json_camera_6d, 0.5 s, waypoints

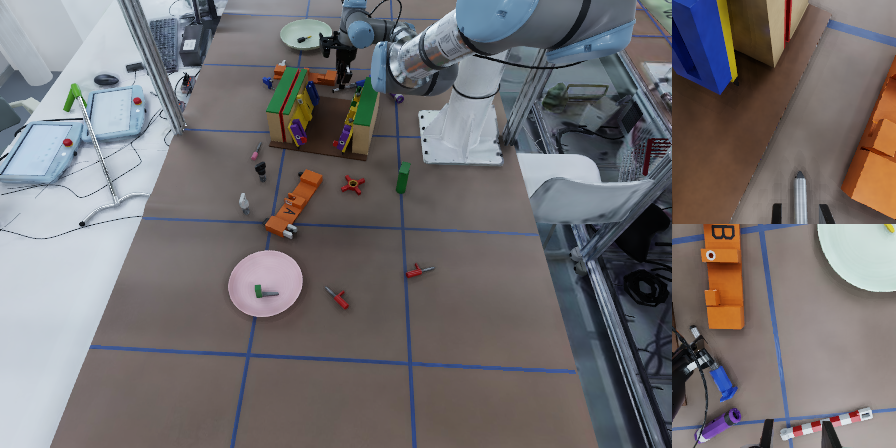R 39 -815 1523, 26 60 76, 20 -80 57, 40. L 18 -540 1595, -14 60 79, -25 -79 55, 31. Camera 1026, 0 -58 -82
{"right": {"position": [0.039, -0.815, 1.523], "rotation": [-0.945, -0.008, 0.327, 0.202, -0.799, 0.566], "gripper": 0.040}, "left": {"position": [0.018, -0.540, 1.595], "rotation": [-0.957, 0.119, -0.265, -0.252, -0.793, 0.554], "gripper": 0.031}}

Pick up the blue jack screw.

{"right": {"position": [0.039, -0.816, 1.523], "rotation": [-0.945, -0.007, 0.327, 0.202, -0.799, 0.567], "gripper": 0.040}, "left": {"position": [0.016, -0.530, 1.609], "rotation": [-0.957, 0.120, -0.264, -0.252, -0.793, 0.554], "gripper": 0.032}}
